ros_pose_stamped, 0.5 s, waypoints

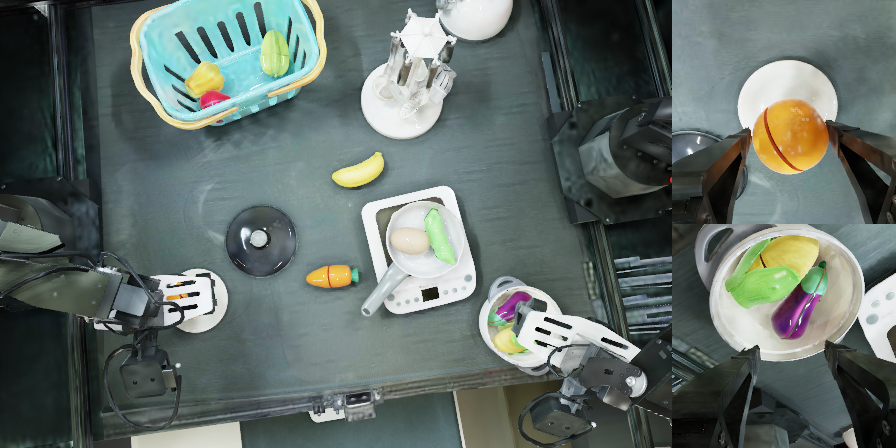R -217 -271 85, 24 1 -97, 47 87 12, 50. L -125 235 57, -11 -3 -99, -1 100 -3, 58. Camera -132 11 712, 14 -2 -99, -14 -99 0
right_pose: {position: {x: -0.2175, y: -0.2715, z: 0.0845}, orientation: {x: 0.248, y: 0.961, z: 0.033, w: 0.116}}
right_gripper: {position: 0.0501}
left_pose: {position: {x: -0.1249, y: 0.2350, z: 0.0566}, orientation: {x: 0.003, y: -0.998, z: 0.017, w: 0.056}}
left_gripper: {position: 0.0579}

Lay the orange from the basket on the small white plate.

right_pose: {position: {x: -0.2177, y: -0.2716, z: 0.0847}, orientation: {x: 0.248, y: 0.961, z: 0.033, w: 0.116}}
left_pose: {position: {x: -0.1264, y: 0.2338, z: 0.0326}, orientation: {x: 0.003, y: -0.998, z: 0.016, w: 0.055}}
left_gripper: {position: 0.0177}
